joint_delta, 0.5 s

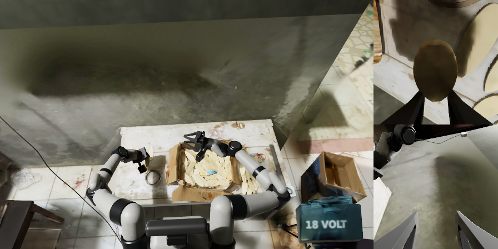R joints -38 62 -41 -111 -17 -43 0, 450 -40 366, 27 96 -1, 20 -5 98, 42. L joints -46 42 -54 -66 -71 -44 -10, 520 213 62, 31 -39 -87, -18 87 -45, 26. Camera -128 -41 1332, 57 -1 -82, -4 -100 -2

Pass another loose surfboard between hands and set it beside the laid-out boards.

R500500500500500500500501 L510550438515267618530496
